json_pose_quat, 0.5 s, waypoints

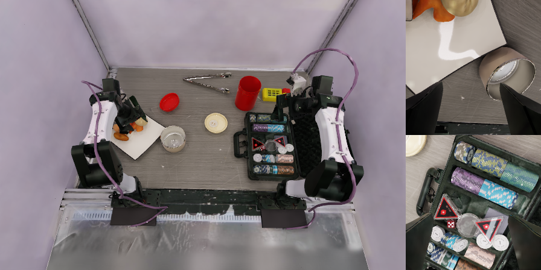R 311 -294 213, 55 37 -75, 37 -91 -17, 87. L 296 312 148, 37 -13 -92, 46 -84 30, 66. Camera -198 39 981, 47 -1 -88, 1 -100 1
{"right": {"position": [0.311, -0.294, 0.213], "rotation": [0.147, -0.924, -0.151, -0.319], "gripper": 0.087}, "left": {"position": [0.296, 0.312, 0.148], "rotation": [0.113, 0.944, 0.262, 0.162], "gripper": 0.066}}

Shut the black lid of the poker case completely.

{"right": {"position": [0.321, -0.451, 0.243], "rotation": [-0.004, -0.920, -0.058, -0.388]}, "left": {"position": [0.315, 0.380, 0.128], "rotation": [0.110, 0.759, 0.642, 0.011]}}
